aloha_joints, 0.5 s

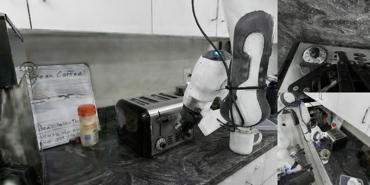R joints -133 -35 138 -147 -17 200 35, 527 19 67, 44 -17 -88, 8 98 -15, 1. Camera 143 516 375, 78 -59 -21, -61 -79 -3
[-2.314, -0.611, 2.409, -2.570, -0.305, 3.486, 0.610, 0.01]

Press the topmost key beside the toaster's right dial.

[-2.314, -0.636, 2.412, -2.532, -0.295, 3.506, 0.614, 0.02]
